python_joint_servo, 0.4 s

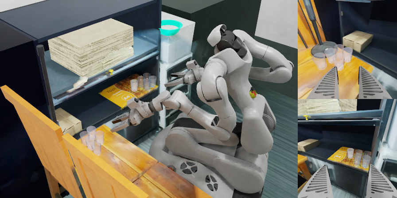R joints -128 3 8 -163 5 -17 7, 336 -252 167, 92 2 -38, 2 -100 -1, 119. L joints 76 -14 19 -140 3 55 36, 496 201 93, 79 29 -54, 36 -93 1, 63. Camera -221 1463 1256, 31 -76 -56, -93 -38 0
right.servo_j([-2.230, 0.053, 0.133, -2.837, 0.081, -0.300, 0.114])
right.gripper.move(0.119)
left.servo_j([1.332, -0.251, 0.339, -2.448, 0.047, 0.961, 0.623])
left.gripper.move(0.063)

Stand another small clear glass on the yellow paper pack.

left.servo_j([1.305, -0.233, 0.318, -2.443, -0.038, 0.965, 0.726])
left.gripper.move(0.064)
